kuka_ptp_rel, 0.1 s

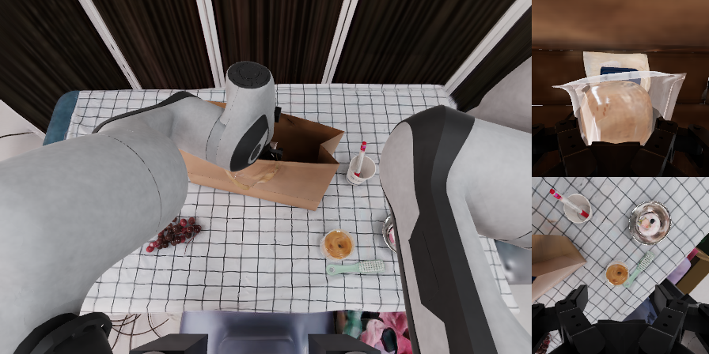R joints -34 -37 24 -144 15 108 -15, 366 -288 349, 0 0 -100, -76 -66 0, 75. L joints -23 17 -2 -119 0 135 -56, 523 2 152, -2 0 -100, -24 -97 0, 67. Camera 203 -24 842, 38 0 -93, 0 -100 0

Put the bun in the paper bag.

R: GRIP(75.2)
L: PTP_REL {A1 -0.02, A2 0.25, A3 0.01, A4 -0.13, A5 0.02, A6 0.39, A7 -0.03}
L: GRIP(67.0)
